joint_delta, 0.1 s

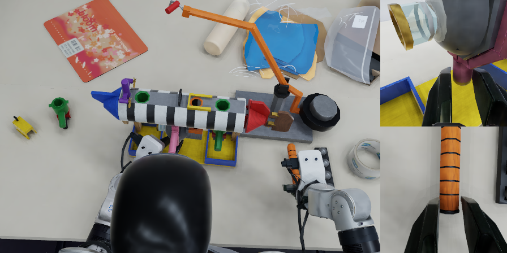R joints -4 -61 -17 -20 94 72 -31, 237 -260 39, 48 2 -88, 5 -100 1, 19. L joints -18 12 -11 -4 -6 11 -21, 343 14 61, 78 -61 -11, -62 -79 -2, 18. Camera -101 -28 893, 50 1 -87, 3 -100 0

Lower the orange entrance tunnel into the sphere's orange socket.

R694539329368351434740494 L500500500500500500500497
